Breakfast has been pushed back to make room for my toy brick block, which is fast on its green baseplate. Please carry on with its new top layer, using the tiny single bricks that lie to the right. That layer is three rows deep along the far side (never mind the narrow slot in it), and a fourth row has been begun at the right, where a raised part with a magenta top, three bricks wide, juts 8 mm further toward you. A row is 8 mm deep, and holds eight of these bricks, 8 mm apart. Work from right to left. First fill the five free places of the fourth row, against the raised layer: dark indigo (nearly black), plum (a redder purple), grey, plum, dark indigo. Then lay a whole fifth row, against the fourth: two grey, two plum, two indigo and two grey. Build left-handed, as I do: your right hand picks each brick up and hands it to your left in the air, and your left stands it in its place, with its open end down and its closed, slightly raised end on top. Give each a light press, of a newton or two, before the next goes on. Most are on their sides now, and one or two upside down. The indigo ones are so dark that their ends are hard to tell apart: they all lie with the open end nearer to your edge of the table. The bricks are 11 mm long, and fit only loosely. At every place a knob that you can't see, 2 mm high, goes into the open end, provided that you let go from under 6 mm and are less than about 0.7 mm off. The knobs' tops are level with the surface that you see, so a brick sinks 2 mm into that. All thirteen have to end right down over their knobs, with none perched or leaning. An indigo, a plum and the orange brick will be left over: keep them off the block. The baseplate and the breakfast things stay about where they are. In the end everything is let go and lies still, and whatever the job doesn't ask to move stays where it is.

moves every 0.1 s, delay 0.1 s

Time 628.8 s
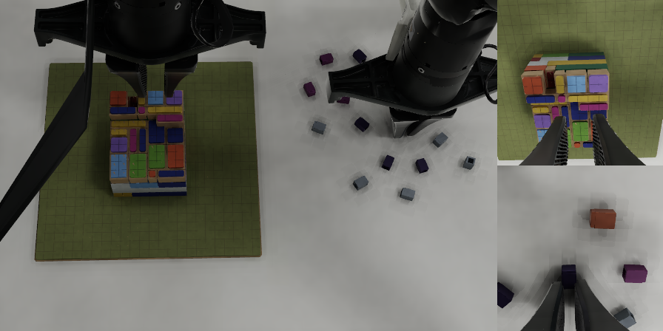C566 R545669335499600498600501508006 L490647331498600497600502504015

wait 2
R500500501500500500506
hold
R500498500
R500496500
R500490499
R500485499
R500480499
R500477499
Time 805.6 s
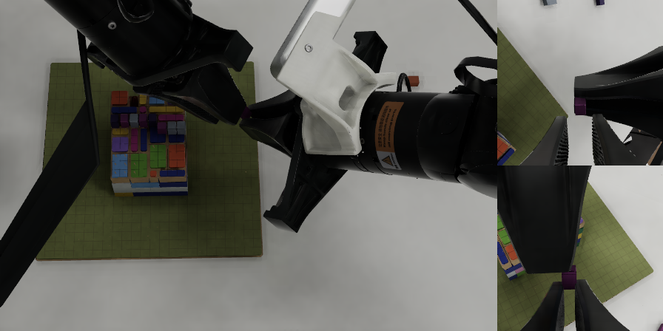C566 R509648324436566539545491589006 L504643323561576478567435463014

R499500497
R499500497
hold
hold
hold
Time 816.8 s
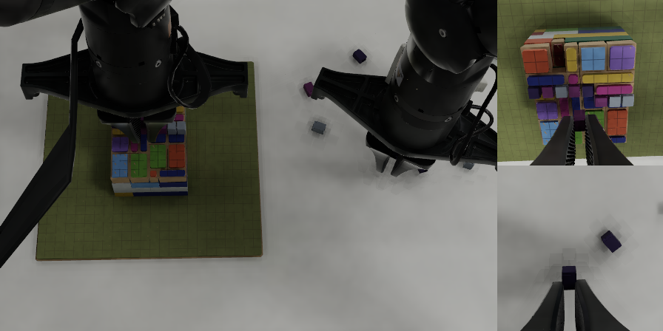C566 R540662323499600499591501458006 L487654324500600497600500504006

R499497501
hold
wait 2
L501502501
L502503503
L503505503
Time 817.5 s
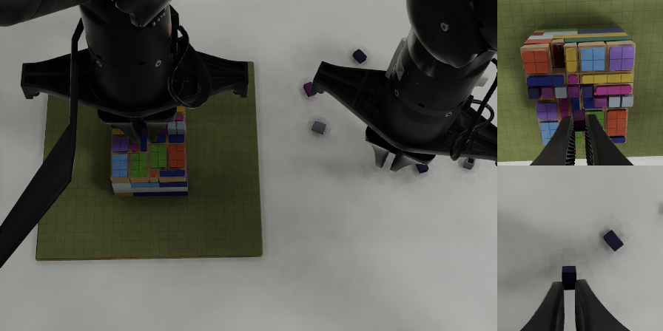C566 R540661323498600500591502458006 L487654324501600497600499504006

L503507503
L502507502
L502506502
L502505502
L502504502
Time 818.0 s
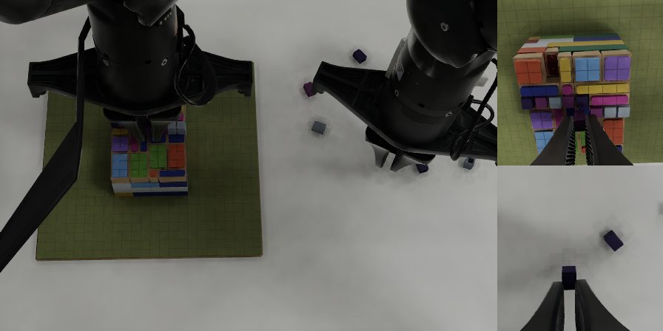C566 R540661323498600500591502459006 L488655325500600497600500504006

L502504501
L501503501
L501503501
L501502501
L501502501
L501502501
hold
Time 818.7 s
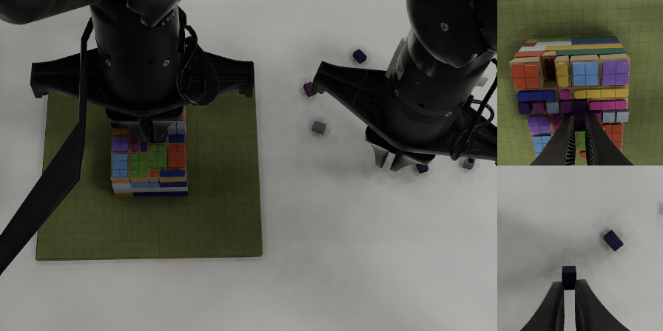C566 R540661323498600500591502459006 L488656326500600497600500504006

hold
hold
hold
L500500500500500500514
L500500500500500500508
hold
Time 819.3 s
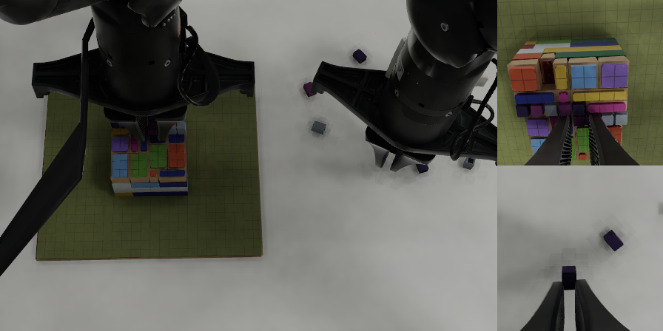C566 R540661323498600500591502459006 L489656326500600497600500504013

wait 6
L500498499
L500495500
L495493497
L489490494
L486491492
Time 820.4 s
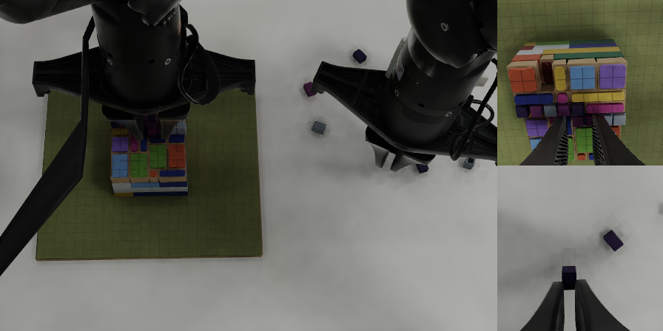C566 R540661323498600500591502459006 L489655326501600498600499504014

L485493490
L490498493
L496501497
L499502500
L500503500
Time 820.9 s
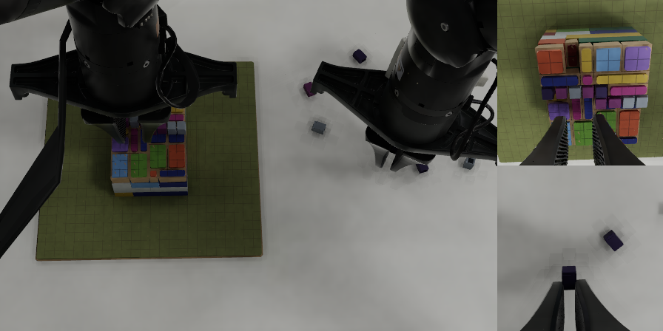C566 R540661323498600500591502459006 L485654324500600497600500504014

L500504500
L500504500
L500503499
hold
hold
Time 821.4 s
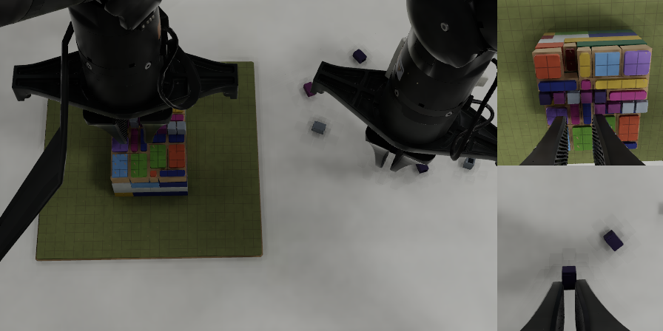C566 R540661323498600500591502459006 L485655325500600497600500504014

hold
L500502500
L500504500
L500504501
L500504501
L500504500
L500504500
L500505500
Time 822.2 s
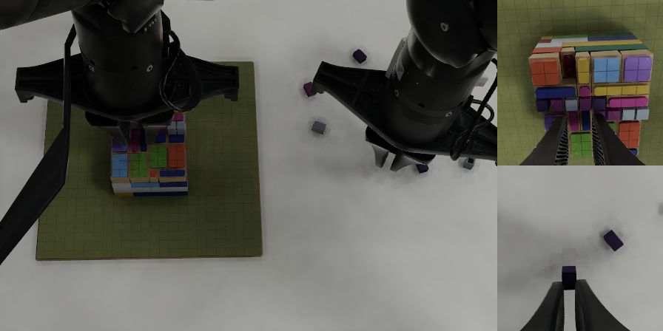C566 R540661323498600500591502459006 L486656325501600497600500504014

L499506499
L499506499
L499506498
L498506498
L498506498
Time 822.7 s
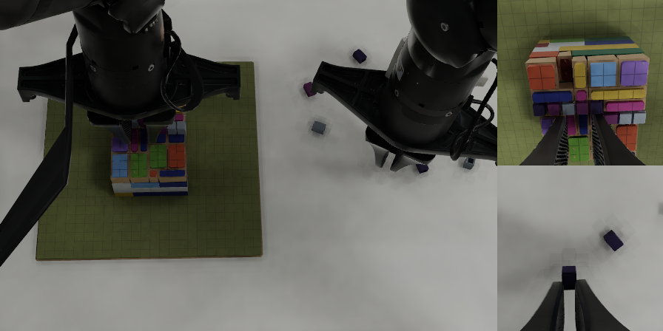C566 R540661323498600500591502459006 L486656325501600498600499504014

L498504498
L498502498
L498498498
L498495498
R500495504503496500500 L500484495496504497500
R500491508506493500500 L502472492492507494500
R499490514511486500500 L508467489489514485500
R499491519516480500500 L514465485487519477500
R495493522520473500500 L521468487490522469500
R492494522523468500500 L526469489492523465500
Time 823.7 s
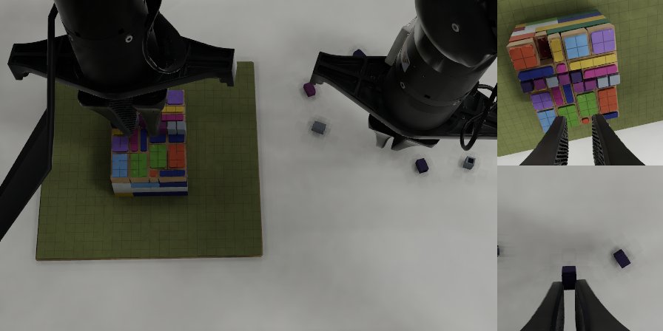C566 R539658328496599511596507472006 L488649323516598486598482490014

R486493521524464500500 L530471495498522463500
R481491519525461501500 L531472498502520463500
R474489513526459502500 L532483499505515468500
R469488507526458502500 L533495498506511474500
R464487498525457503500 L524503497503505484500
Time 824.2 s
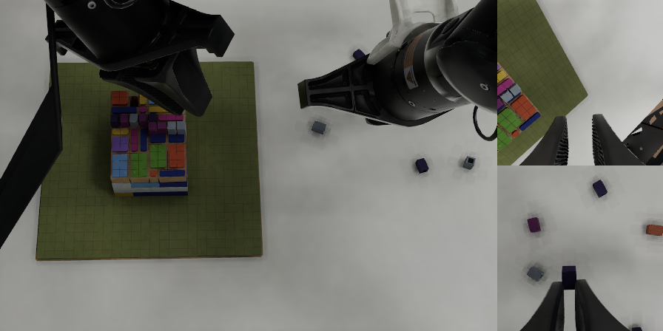C566 R533655335481591537597511523006 L499641324554581477574442466014

R460487492524457504500 L516504497501502492500
R459486484523458505500 L509502496500501496500
R459486479521460506500 L507499494
R462488475519464506500 L506499493
R464489473517468506500 L506499493
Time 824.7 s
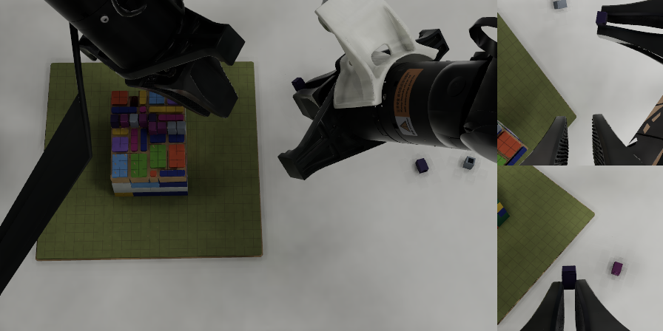C566 R519650331452576544569501572006 L503643325561577479567437462014

R469493477514474505500 L505499493
R474496483511480504500 L505498493
R483500489507488503500 L505498494
R491503492503493501500 L505498494
R496504493500497501500 L504498495
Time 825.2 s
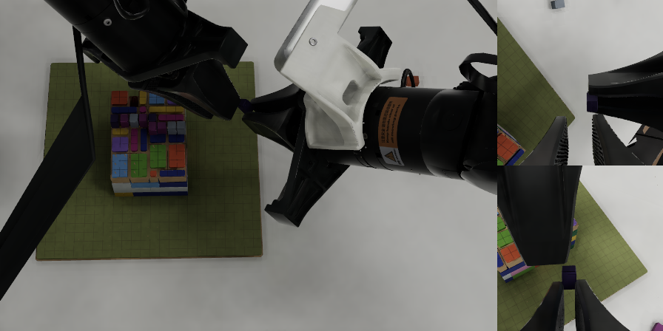C566 R509647325436566540546491589006 L504643324561576479567436462014

R498504495 L502499496
R498504495 L501499497
R499504495 L500499498
R499504495
R499502497
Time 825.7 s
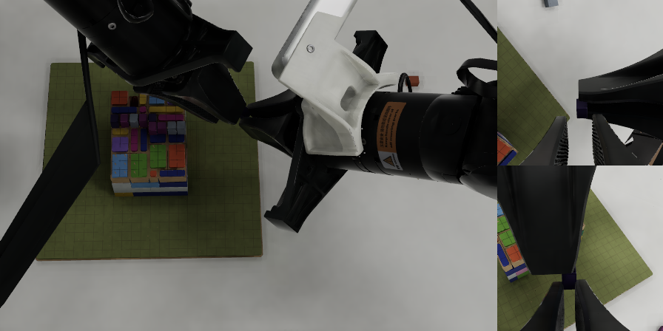C566 R509647324435565539544491589006 L504643323561576478566435462014

hold
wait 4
L501501500
L502502500
L503504500
L504505500
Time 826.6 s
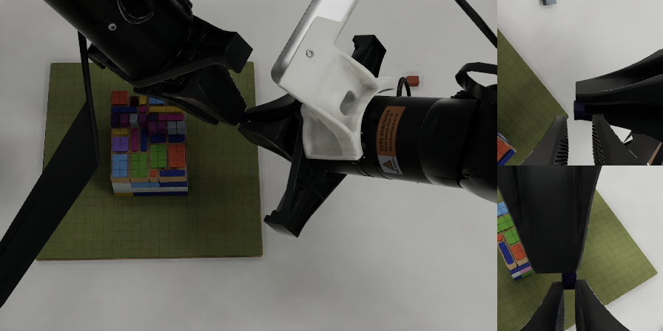C566 R508648323435565538544492589006 L505643323561576478566435462014

L504506501
L504506501
L503506502
L502505503
L501505503
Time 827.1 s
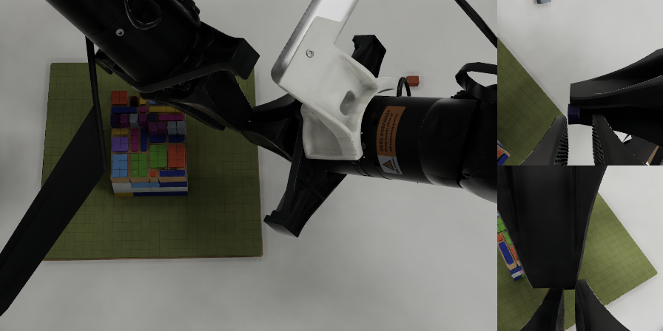C566 R508648323435565538544492589006 L506644322562575477565435462014

L501505503
L501504503
L501504503
L501504503
L501503503
L500502502
hold
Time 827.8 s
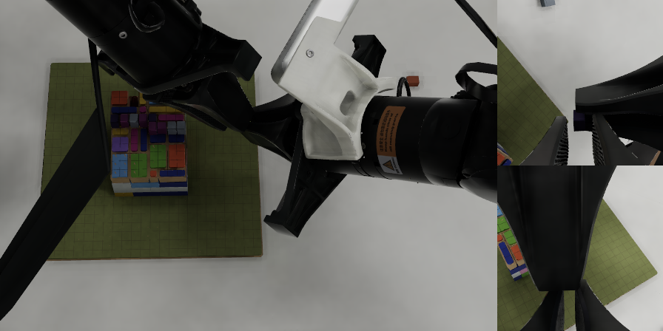C566 R508648323435565538544492589006 L506645323561576478566435462014

hold
hold
L500500500500500500492
L500499500500500500492
hold
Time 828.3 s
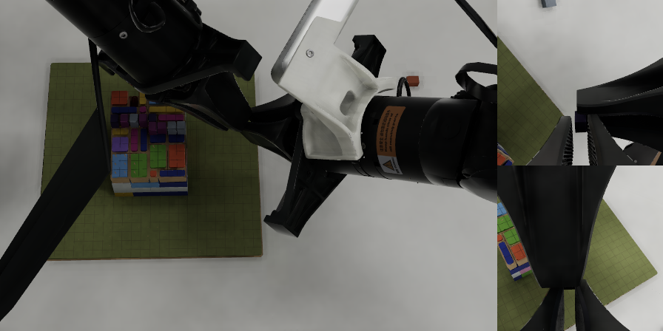C566 R508648323435565538544492589006 L506645323561576478566435462007

hold
hold
hold
L500500500500500500506
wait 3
R500500500500500500514
R500500500500500500510
R500500500500500500505
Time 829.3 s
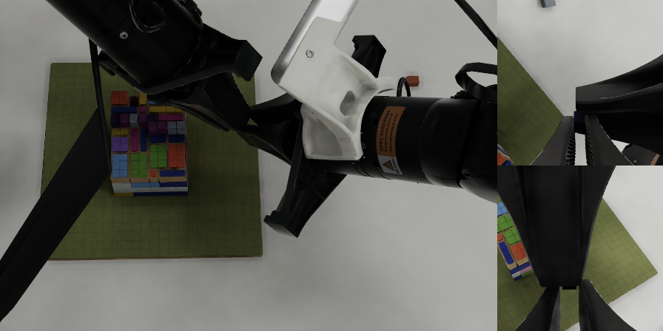C566 R508648323435565538544492589014 L506645323561576478566435462006

hold
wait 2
R512498503499503497500 L489496498498498506500
R523495506497507495500 L478492496496496512500
R537499515494515490500 L468496491494492522500
R548504524493522487500 L463500488494489529500
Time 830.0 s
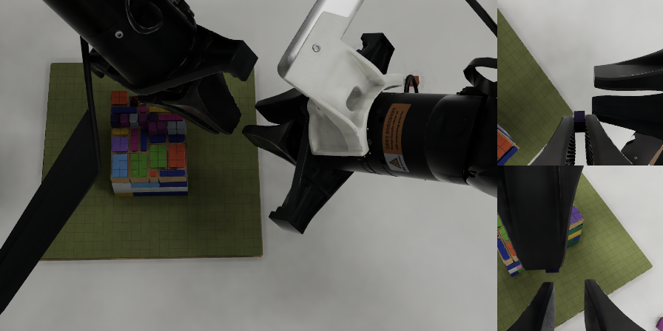C566 R511647324438568539547493588017 L503645322556579477572439467006

R556510527490528484500 L463505491497484534500
R560511528487532483500 L463508494501481536500
R560513519483534483500 L466508503507478534500
R559515509479534484500 L469507509511477531500
R552517494474532486500 L478509516513480525500
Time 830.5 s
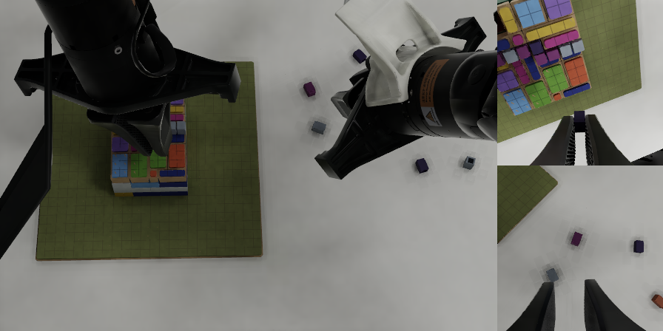C566 R532652333471585544575491566017 L489648319520597483597478488006

R546519483471529487500 L486512519513482519500
R534518473470524490500 L494510517510489511500
R525517468470521493500 L499509514506494505500
R516518469473516496500 L502505511504498502500
R510519472476513499500 L503502509503500501500
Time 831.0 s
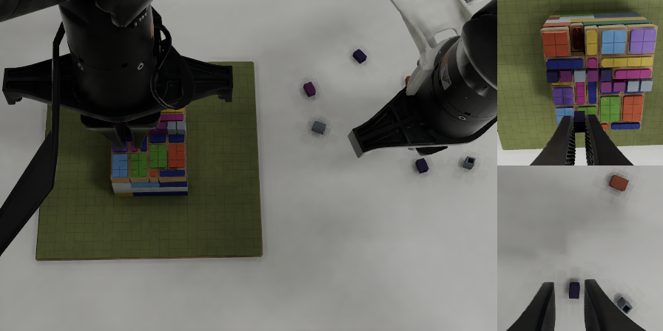C566 R546659327498599516593496537017 L485653322501600495600500505006

R507515482485507500500 L503501507
R505510491492503500500 L502501506
R504505497496501500500 L502500505
R504503499 L501499506
R503502500 L501499505
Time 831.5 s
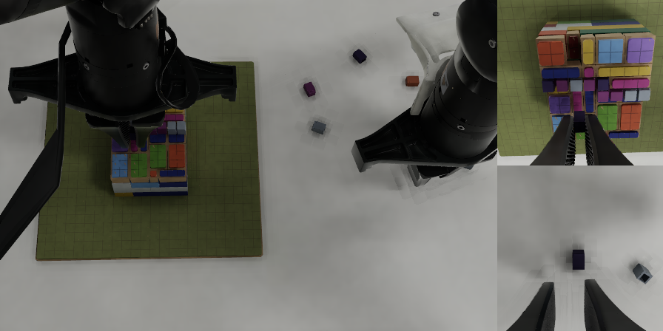C566 R548664321499600500596501529017 L485654323500600495600500505006

R502502500 L501499505
R502501500 L501499505
R502500501 L501499504
R502499501 L501499503
R502499501
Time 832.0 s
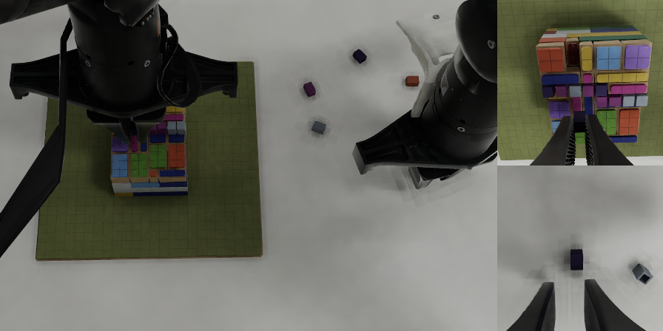C566 R549665321500600499596501529017 L485654324500600497600500504006

hold
hold
hold
hold
hold
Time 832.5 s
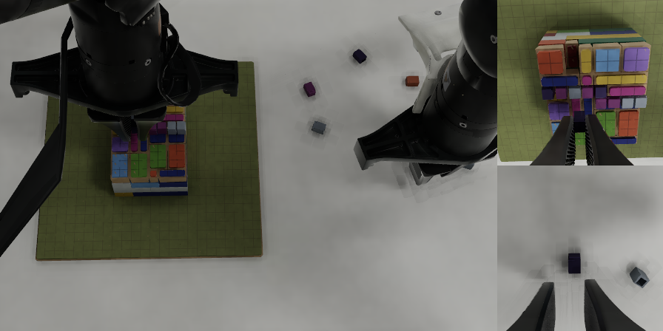C566 R549664322499600499596501529017 L485654324500600497600500504006

R501502499 L501502501
R502504500 L502503502
R502507501 L503504503
R502509501 L503505503
R501510501 L502504503
R500509501 L501504502
R499508501 L500502502
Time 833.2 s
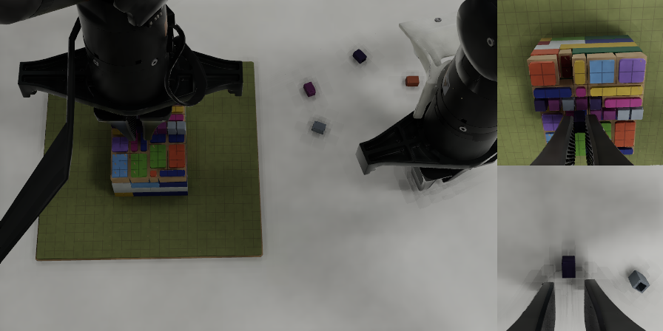C566 R550667322500600497596501529017 L486655325500600497600501504006

R500506500 L500502503
R500505499 L499501502
R501505498
R501504498
R501503498
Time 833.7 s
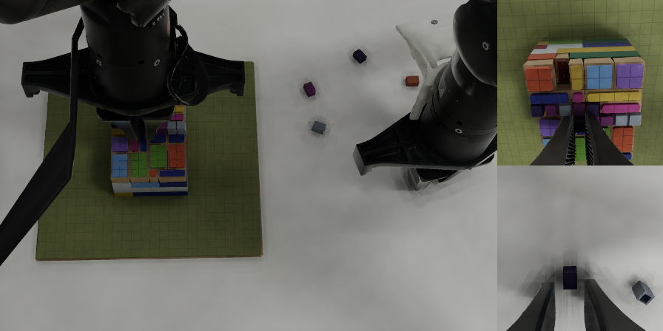C566 R549668322500600498596501529017 L487656326500600497600500504006

R501503498
R501503498
R501502498
hold
hold
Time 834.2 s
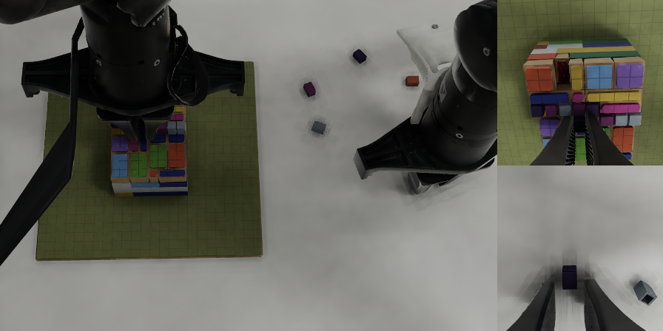C566 R549669322499600498596501529017 L487656326500600497600500504006

hold
hold
R500500500500500500489 L500500500500500500514
R500500500500500500489 L500500500500500500508
R500500500
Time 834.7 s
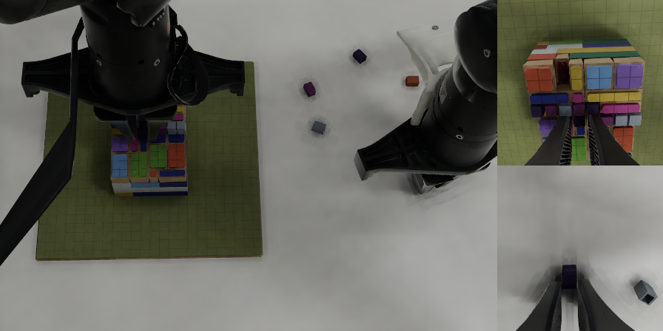C566 R549669322499600498596501529008 L487656326500600497600500504013

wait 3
R500500500500500500506
hold
hold
R500498500 L500498500
R500496500 L500496500
R500490500 L495493496
R500484500 L490490493
R500479501 L487490491
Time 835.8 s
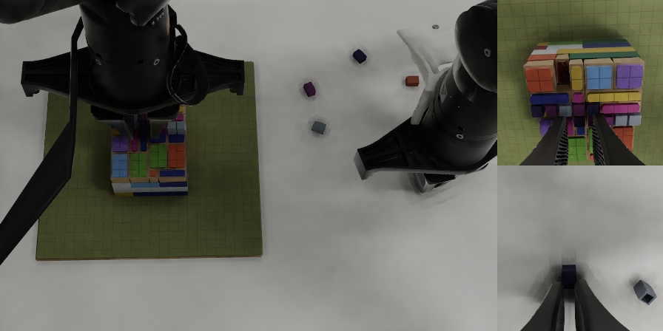C566 R549669322499600499596501529006 L486655326500600498600500504014

R499477501 L486493491
R498480503 L492498494
R498483503 L497501498
R498489502 L501502502
R498492502 L502503503
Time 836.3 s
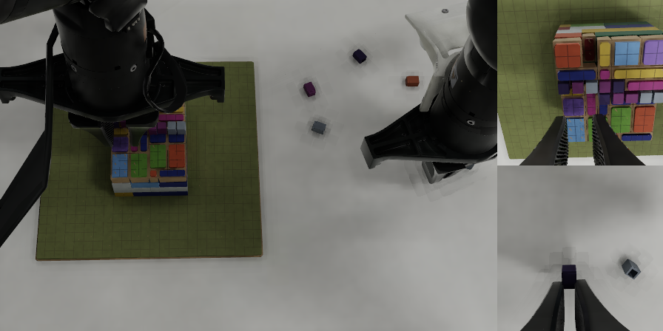C566 R550663321500600498596501529006 L483654323499600497600501504014

R498493502 L501503502
R498494502 L501503502
R497494502 L501502502
R498494502 L501502502
R498495502 L501501502
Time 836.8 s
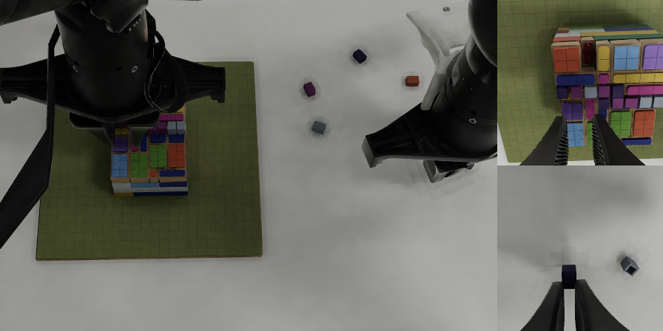C566 R550662322500600498596501529006 L483655324500600497600501504014

R498497502 L501501501
R498498501 L501500501
hold
hold
hold
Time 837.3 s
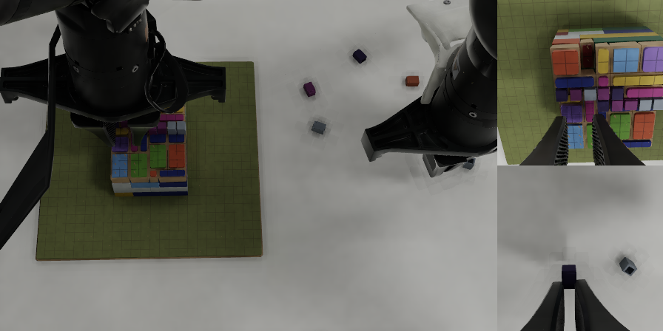C566 R550661322499600499596501528006 L483655324500600497600500504014

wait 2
L501502501
L502503502
L502503502
L502503501
L501503501
L501503500
L501504500
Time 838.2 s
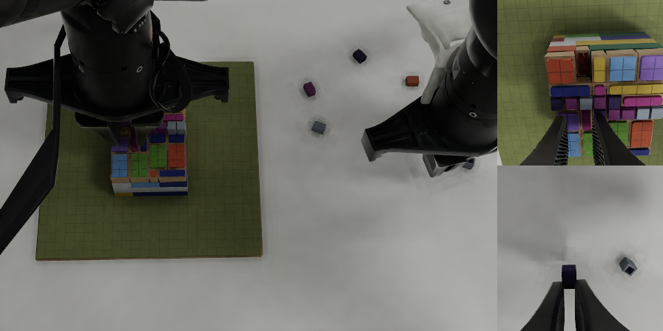C566 R550661322499600499596501528006 L484656325500600497600500504014

L500505500
L500505500
L500505499
L500504499
L499504498
R500496504503499500500 L499502498
R499492508506497500500 L499501499
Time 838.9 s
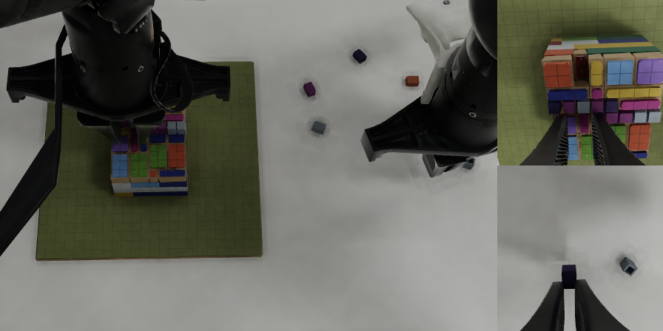C566 R550661322499600499596501529006 L484656325500600498600500504014

R497491515512493500500 L499497499
R496492520516490500500 L499494498
R491494525521487501500 L501482495496504496500
R487495526523485502500 L504472493493507493500
R479494523524482505500 L510466489489514484500
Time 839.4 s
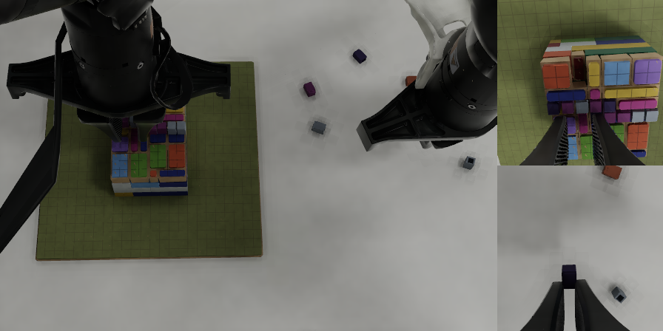C566 R547657328497599516592497540006 L484655325502600497600498502014

R472492521524479507500 L517466485487519477500
R463490514524476510500 L523469486489523470500
R457488509523475512500 L528470488492524465500
R452487498520473514500 L532471494498522463500
R449486491518473515500 L534471499503520462500
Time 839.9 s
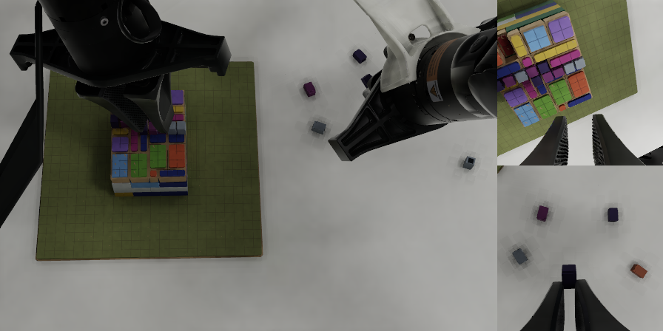C566 R534654335476588542577490564006 L491645323532592480591464480014

R449486483514474516500 L535483499505515468500
R451487478512475516500 L534495498506511474500
R457489475509477514500 L524503496503505485500
R462491474506480513500 L515505496501502492500
R470496480504485510500 L509503495500501497500
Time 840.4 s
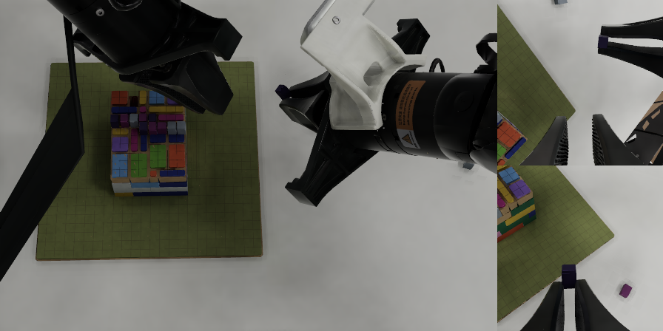C566 R516648328445572543554491584006 L502642325560578479568437463014

R476501484503489507500 L507501492
R486505489501493504500 L506500492
R493506493500496502500 L505500492
R498505495 L505500492
R499505495 L504500493
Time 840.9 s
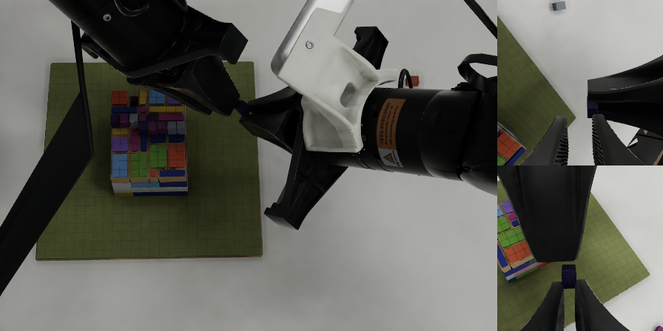C566 R509647324436566539544490589006 L503643325560577480568437462014

R499505495 L504499493
R499505496 L504499493
R499504496 L503499494
R500503498 L502499495
L501499497
